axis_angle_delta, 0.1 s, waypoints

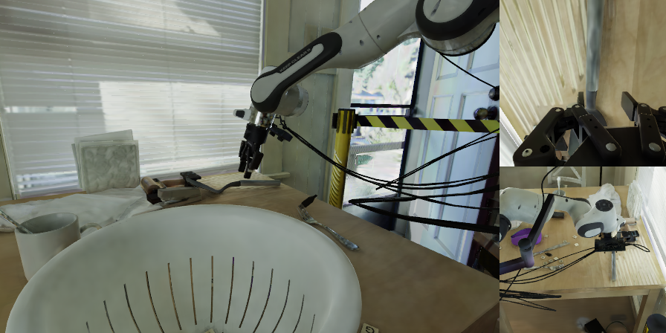R 734 -389 67, 28 1 -96, -56 82 -16, 54. Camera 514 451 293, 23 -95 -23, -97 -24 1

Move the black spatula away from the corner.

position: 0.7 -1.1 -2.6; rotation: 0.80 -0.06 0.60 0.8; gripper: 5.5
